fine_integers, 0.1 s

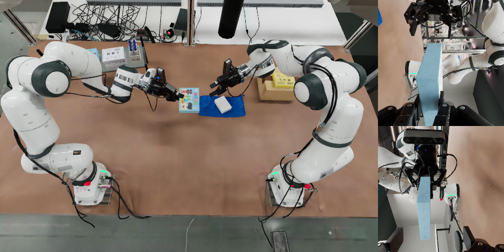R 398 -101 251, -50 86 -12, 6 -10 -99, 88. L 349 49 264, -39 -92 1, 0 1 100, 27. Camera -204 25 1159, 40 -2 -91, 1 -100 2
39758,-10085,25124,-16471,-4424,3900,8819,34919,4938,26365,15414,-3139,-3193,2663

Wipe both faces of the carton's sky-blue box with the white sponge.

41095,-12737,24478,-18678,-4792,3566,8884,34936,4926,26333,15414,-3141,-3197,13
